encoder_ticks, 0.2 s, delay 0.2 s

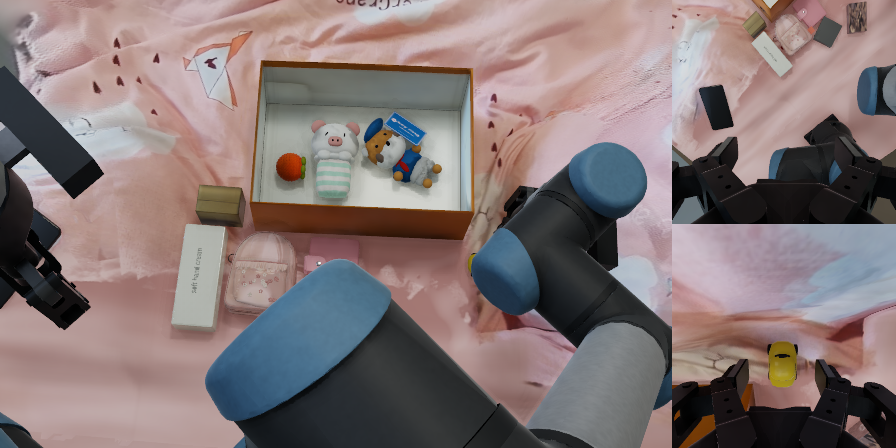R joints -221 -80 129 -133 -83 48, 412 -287 47, 0 17 -98, -100 -1 0, 59. L joints -213 -125 97 -62 -89 8, 242 157 462, 0 0 -100, -65 -76 0, 85. Camera 83 -93 1071, 33 3 -94, 8 -100 0
-470,1138,3518,540,1108,2596,59,-376,621,3156,1343,1030,2138,85

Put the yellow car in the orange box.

-465,1175,3537,483,1110,2605,19,-376,621,3156,1343,1030,2138,85
